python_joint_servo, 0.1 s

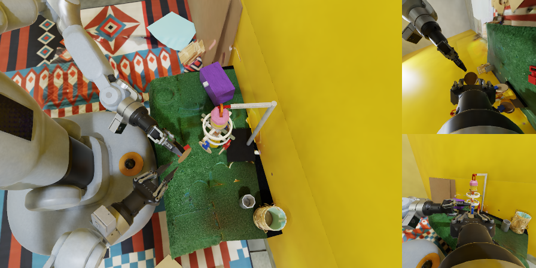R joints -53 8 -35 136 50 8 23, 370 -96 202, 73 59 -35, 63 -78 0, 20. L joints 41 -38 47 -114 69 20 -14, 403 -60 191, 62 -78 0, 27 22 -94, 56. Camera 422 -247 848, 7 34 -94, 98 -19 0
right.servo_j([-0.928, 0.146, -0.604, 2.370, 0.876, 0.131, 0.393])
right.gripper.move(0.020)
left.servo_j([0.717, -0.666, 0.812, -1.990, 1.207, 0.342, -0.239])
left.gripper.move(0.056)

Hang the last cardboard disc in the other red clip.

right.servo_j([-0.913, 0.192, -0.598, 2.347, 0.878, 0.103, 0.392])
left.gripper.move(0.045)
